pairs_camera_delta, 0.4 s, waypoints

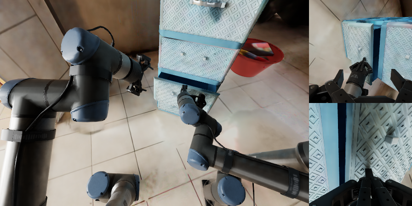R 169 -67 771, 11 -37 92, -6 92 38, 0. L -27 -99 537, 42 6 91, 32 -95 -9, 87. Camera 973, 0 -62 -79

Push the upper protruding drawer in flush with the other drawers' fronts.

R: position x=+13 y=-27 z=+21 rotation rx=-0.1 ry=+0.0 rz=-0.1 | L: position x=+0 y=+0 z=+0 rotation rx=+0.1 ry=+0.0 rz=-0.1 grip=+1
